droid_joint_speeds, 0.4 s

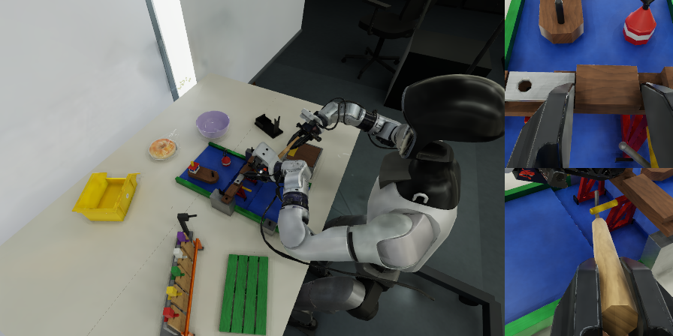R joints -21 -51 -1 -8 33 28 58, 309 -135 121, 44 81 -38, 88 -48 0, 12. L joints -65 23 -61 1 -87 13 75, 391 -1 92, 88 -2 -47, -2 -100 1, 34. Camera 143 435 701, 31 -56 -77, -88 -48 0

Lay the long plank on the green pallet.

[0.00, 0.00, 0.00, 0.00, 0.00, 0.00, 0.00, 1.00, -0.06, 0.02, 0.05, -0.06, -0.08, 0.06, 0.07, 1.00]
